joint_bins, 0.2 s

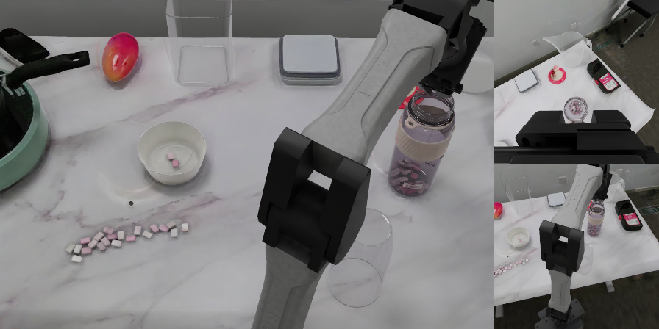R joints -52 107 118 -62 1 -1, 272 -356 249, 37 -50 -78, -79 -61 1, 12. Camera -285 103 941, 59 -19 -79, -31 -95 0

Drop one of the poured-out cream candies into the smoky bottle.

128 127 127 129 128 128 0
